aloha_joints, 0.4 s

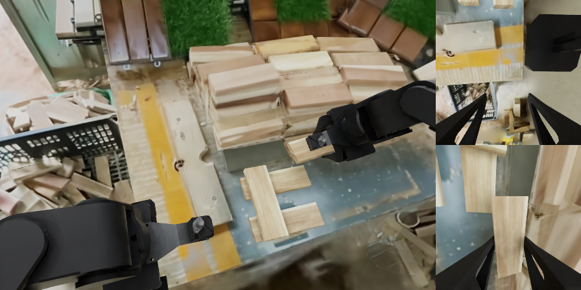R joints -73 18 102 -37 -25 52 12, 603 -174 52, 21 16 -97, 97 13 23, 48. L joints 59 -41 -71 77 58 -55 -66, 452 207 115, 0 -20 -98, -100 -2 0, 72. Camera 392 173 583, 41 -21 -89, -23 -97 12
[1.035, -0.715, -1.240, 1.342, 1.013, -0.965, -1.151, 0.72, -1.280, 0.307, 1.772, -0.643, -0.431, 0.912, 0.215, 0.48]

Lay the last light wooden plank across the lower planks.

[1.035, -0.715, -1.240, 1.342, 1.013, -0.965, -1.151, 0.72, -1.285, 0.316, 1.766, -0.648, -0.428, 0.911, 0.212, 0.35]
